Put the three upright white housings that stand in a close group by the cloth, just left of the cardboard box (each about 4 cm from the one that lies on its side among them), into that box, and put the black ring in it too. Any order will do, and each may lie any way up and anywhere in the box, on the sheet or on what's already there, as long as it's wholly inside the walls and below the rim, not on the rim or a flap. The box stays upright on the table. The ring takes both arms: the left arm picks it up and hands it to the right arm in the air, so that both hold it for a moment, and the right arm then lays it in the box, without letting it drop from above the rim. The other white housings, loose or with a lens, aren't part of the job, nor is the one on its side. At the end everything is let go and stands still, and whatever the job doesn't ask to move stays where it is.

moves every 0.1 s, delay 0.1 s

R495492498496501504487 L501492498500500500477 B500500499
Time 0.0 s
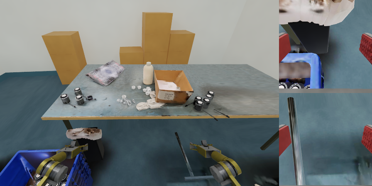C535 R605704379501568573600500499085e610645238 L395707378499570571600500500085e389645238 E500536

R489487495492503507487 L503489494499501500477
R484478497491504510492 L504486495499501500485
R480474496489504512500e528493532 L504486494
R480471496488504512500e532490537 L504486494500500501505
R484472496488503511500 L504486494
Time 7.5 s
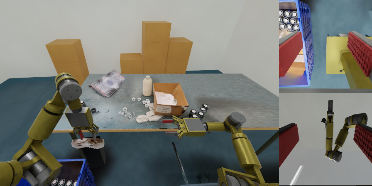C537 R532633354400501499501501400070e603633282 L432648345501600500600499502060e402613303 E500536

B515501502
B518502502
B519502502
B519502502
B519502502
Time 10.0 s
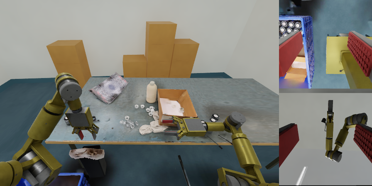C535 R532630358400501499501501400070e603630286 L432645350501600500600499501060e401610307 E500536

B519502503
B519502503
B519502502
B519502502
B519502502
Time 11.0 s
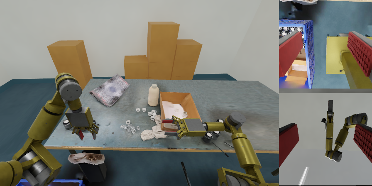C536 R533636354400501500500501400070e604637281 L434651347501600500600499500060e403617305 E500536

B520503502
B520502503
B520502503
B519502503
B519502502
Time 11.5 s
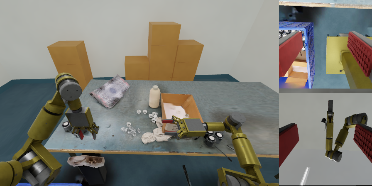C535 R531631357400501500500501400070e601631284 L431646350501600500600499500060e400611308 E500536

B519502502
B519502502
B519502503
B519502503
B519502503
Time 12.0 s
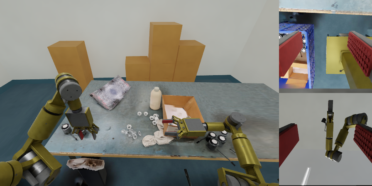C535 R532631360400501498502501400070e603631289 L432646352501600500600499502060e402611309 E500536

B519502503
B519502502
B519502502
B519502502
B519502503
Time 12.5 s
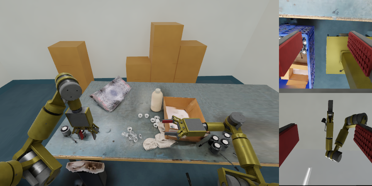C535 R528632355400501499501501400070e599632282 L429647347501600500600499501060e398612304 E500536

B519502503
B519502503
B519502502
B519502502
B520502502
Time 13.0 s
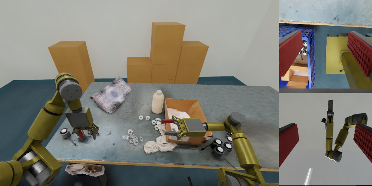C535 R531630358400501499501501400070e603630286 L432645349501600500600499502060e402610306 E500536

B520502502
B520502503
B519502503
B519502503
B519502502
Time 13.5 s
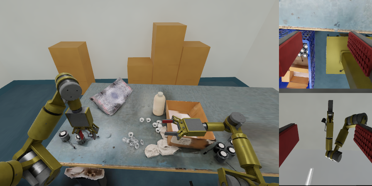C536 R532633356400501500500501400070e602633283 L432648348501600500600499501060e401613306 E500536

B519502502
B519502502
B519502503
B519502503
B519502503
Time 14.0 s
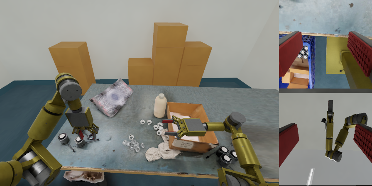C535 R533629358400501499501501400070e604629286 L433644350501600500600499501060e402609307 E500536

B519502502
B519502503
B519502503
B519502502
B519502502
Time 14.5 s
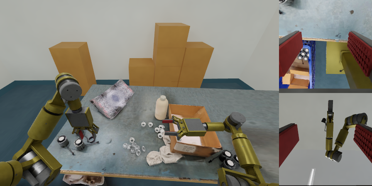C536 R533632355400501499501501400070e604632282 L434647347501600500600499501060e403612304 E500536

B519502502
B519502503
B520502503
B520502503
B520502503
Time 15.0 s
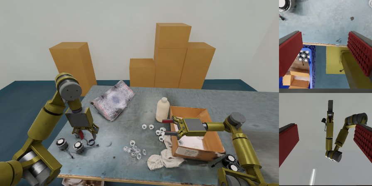C535 R533628351400501499501501400070e604629279 L434643343501600500600499502060e403609301 E500536

B519502502
B519502502
B519502502
B519502502
B519502503
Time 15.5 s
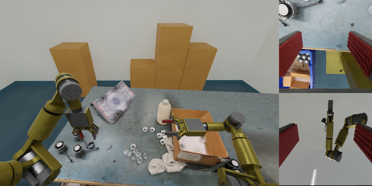C535 R529627355400501499501501400070e601627283 L430642347501600500600499502060e399607304 E500536

B519502503
B519502503
B519502503
B519502502
B519502502
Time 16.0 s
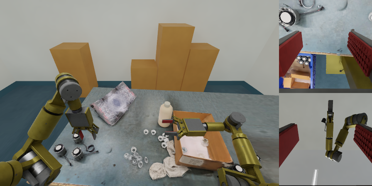C536 R535630357400501500500501400070e605630284 L435645350501600500600499501060e404610307 E500536

B519502502
B519502502
B519502503
B519502503
B520502503
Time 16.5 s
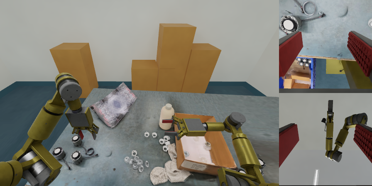C535 R532630358400501498502501400070e604630286 L433645349501600500600499503060e402610306 E500536

B520502503
B520502502
B519502502
B519502502
B519502503
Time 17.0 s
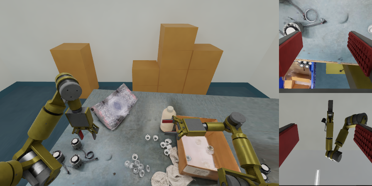C536 R532632356400501499501501400070e603632284 L433647349501600500600499501060e402612306 E500536

B519502503
B519502503
B519502502
B519502502
B519502502
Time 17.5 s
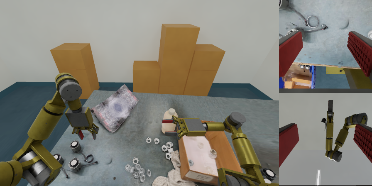C536 R530631355400501499501501400070e602631283 L431646346501600500600499502060e400612304 E500536

B519502502
B519502503
B519502503
B519502503
B520502503
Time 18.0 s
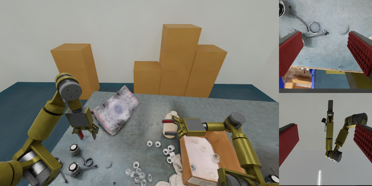C535 R530628358400501499501501400070e602629285 L431643349501600500600499502060e400609306 E500536

B515501502
B510501501
hold
hold
hold
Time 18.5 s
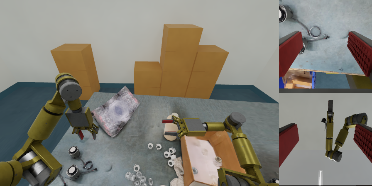C536 R529627353400501498502501400070e601627281 L430642344501600500600499502060e400607301 E499537

hold
E460597
E460597
E486550
E499510
hold
